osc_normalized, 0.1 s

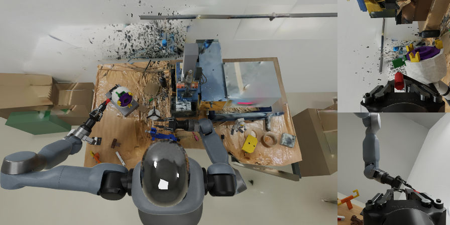R 320 73 241, 3 99 16, 90 -10 43, 25. L 449 370 244, 85 -52 0, 1 0 -100, 20. Camera -16 -15 1283, 36 1 -93, -1 -100 -1

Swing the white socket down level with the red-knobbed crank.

[0.000, 0.000, 0.000, 0.000, 0.000, 0.000, 0.51, -0.003, -0.003, -0.004, 0.000, 0.000, 0.000, 0.94]
